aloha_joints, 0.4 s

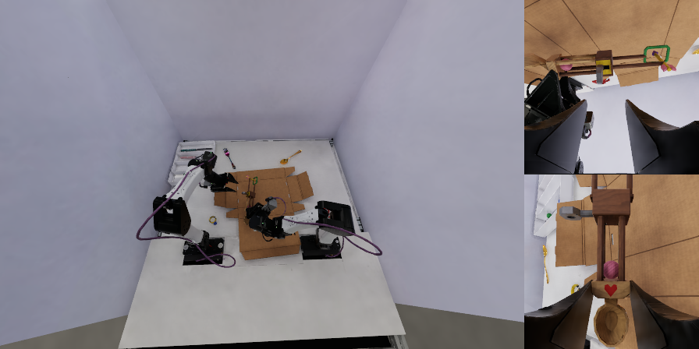R joints 82 93 39 14 51 83, 165 56 92, 84 36 -40, -2 -72 -69, 40. L joints -11 88 70 -65 29 -91, 264 142 170, 3 -49 -87, 98 -17 12, 44. Camera -167 16 957, 54 -3 -84, -3 -100 1
[-0.192, 1.540, 1.221, -1.128, 0.505, -1.580, 0.47, 1.424, 1.630, 0.675, 0.244, 0.893, 1.442, 0.43]

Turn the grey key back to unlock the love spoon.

[-0.199, 1.530, 1.218, -1.134, 0.532, -1.595, 0.47, 1.443, 1.683, 0.732, 0.277, 0.965, 1.476, 0.00]
